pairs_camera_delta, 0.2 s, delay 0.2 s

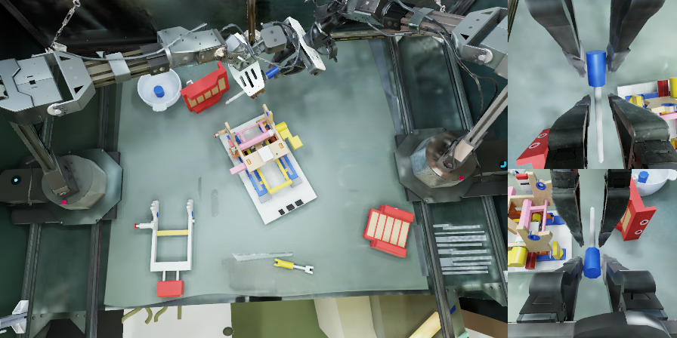R 52 -247 815, -65 47 60, -40 -88 25, 18. L 15 -226 823, 43 5 90, 40 89 -24, 18. Camera 861, -1 -26 -97

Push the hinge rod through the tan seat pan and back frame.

R: position x=+1 y=+1 z=+1 rotation rx=-0.1 ry=+0.3 rz=-0.1 grip=-18 | L: position x=+4 y=-2 z=-12 rotation rx=+0.7 ry=+1.6 rz=-0.4 grip=+3
